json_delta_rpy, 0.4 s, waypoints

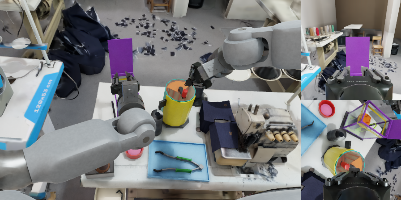R 560 -13 258, 40 26 -88, 74 47 48, 0. L 594 222 280, 95 14 -29, 14 -99 0, 30. Camera 10 200 854, 62 -10 -78, -6 -99 8

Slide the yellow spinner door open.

{"right": {"position": {"x": 9.9, "y": 66.2, "z": -34.7}, "rotation": {"roll": -0.4, "pitch": -0.2, "yaw": -3.2}}, "left": {"position": {"x": -97.1, "y": 3.7, "z": -59.5}, "rotation": {"roll": -2.1, "pitch": 11.4, "yaw": -3.6}, "grip": 0.30}}
